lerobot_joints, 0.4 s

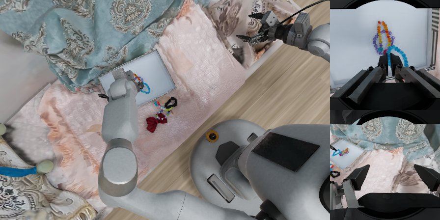R joints -104 44 58 127 46 -33 -6, 426 -339 280, 81 20 -55, 25 -97 1, 98. L joints -25 -67 102 -65 -124 32 -2, 584 120 69, 15 -28 -95, -39 -90 20, 9. Camera 318 197 1143, 9 -8 -99, -69 -72 0
{"right_j1.pos": -104.1, "right_j2.pos": 44.3, "right_j3.pos": 57.7, "right_j4.pos": 127.1, "right_j5.pos": 46.2, "right_j6.pos": -33.4, "right_j7.pos": -6.4, "right_grip.pos": 100, "left_j1.pos": -25.2, "left_j2.pos": -67.0, "left_j3.pos": 102.3, "left_j4.pos": -64.9, "left_j5.pos": -123.9, "left_j6.pos": 32.1, "left_j7.pos": -2.1, "left_grip.pos": 9}

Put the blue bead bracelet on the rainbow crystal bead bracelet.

{"right_j1.pos": -104.1, "right_j2.pos": 44.3, "right_j3.pos": 57.7, "right_j4.pos": 127.1, "right_j5.pos": 46.2, "right_j6.pos": -33.4, "right_j7.pos": -6.4, "right_grip.pos": 100, "left_j1.pos": -25.8, "left_j2.pos": -70.4, "left_j3.pos": 106.5, "left_j4.pos": -60.0, "left_j5.pos": -129.8, "left_j6.pos": 32.3, "left_j7.pos": -0.1, "left_grip.pos": 1}
